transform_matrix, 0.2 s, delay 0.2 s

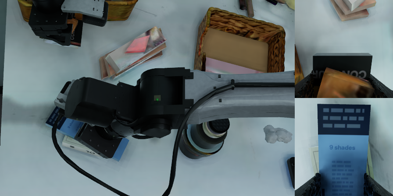R 99 122 44, 17 28 -94, 86 -51 0, 47. L 288 165 94, -5 -33 -94, -99 16 0, 52. Camera -123 198 733, 37 -25 -89, -10 -97 23
right matrix: 0.483 0.859 0.170 0.099 0.810 -0.512 0.284 0.122 0.331 0.000 -0.944 0.044; gripper: 0.047
left matrix: -0.147 -0.988 -0.054 0.288 -0.929 0.157 -0.334 0.165 0.338 0.001 -0.941 0.094; gripper: 0.052

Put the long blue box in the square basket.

right matrix: 0.483 0.859 0.172 0.098 0.808 -0.512 0.290 0.122 0.337 -0.001 -0.941 0.072; gripper: 0.043
left matrix: -0.147 -0.988 -0.056 0.288 -0.929 0.157 -0.335 0.165 0.339 0.003 -0.941 0.094; gripper: 0.048
